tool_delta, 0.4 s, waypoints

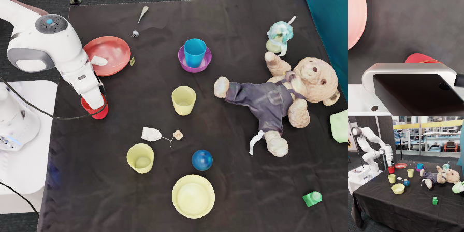R -269 778 474, 7 99 -9, 55 -12 -82, 21. Camera 851, 0 89 45, 100 0 0

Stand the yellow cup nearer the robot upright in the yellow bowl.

R504517451499499501511
